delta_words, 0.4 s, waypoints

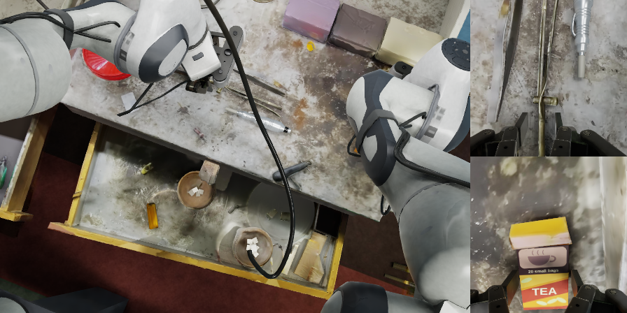R 313 954 258, -7 99 -12, 88 1 -48, 66. L -57 947 400, 16 99 -6, -32 -1 -95, 36. Camera 968, 0 97 23, 100 0 0

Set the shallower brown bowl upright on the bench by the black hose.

R left 11 up 42 near 11 tipaway 1 tipright 2 close 1 L left 8 up 33 near 23 tipaway 1 cw 4 tipright 2 open 1
